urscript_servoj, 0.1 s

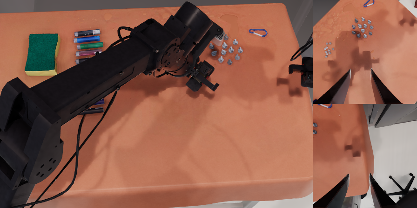R joints -9 96 70 -51 -1 -1, 337 -359 103, 15 -3 -99, -16 -99 0, 39. L joints -45 133 115 -43 -2 0, 399 -97 82, 31 -31 -90, -71 -70 0, 40. Camera -31 -9 850, 42 -2 -91, -4 -100 0
servoj([-0.1529, 1.6788, 1.2146, -0.8912, -0.0229, -0.0098]) # right
rq_move(133) # right
servoj([-0.7854, 2.3274, 2.0054, -0.7480, -0.0326, 0.0038]) # left
rq_move(131) # left

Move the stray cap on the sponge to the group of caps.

rq_move(129) # right
servoj([-0.7769, 2.2763, 1.9766, -0.8217, -0.0322, 0.0009]) # left
rq_move(129) # left
